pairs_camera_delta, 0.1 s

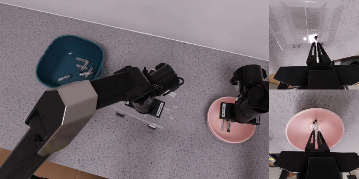R 302 93 704, 5 34 94, 98 17 -11, 8. L 41 63 707, 16 30 94, 91 32 -26, 8. Camera 748, 0 -36 -93

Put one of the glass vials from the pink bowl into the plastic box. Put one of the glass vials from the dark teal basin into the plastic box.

R: position x=+0 y=+0 z=+0 grip=-8 | L: position x=+5 y=+1 z=-1 rotation rx=+0.4 ry=+0.8 rz=-0.1 grip=-8
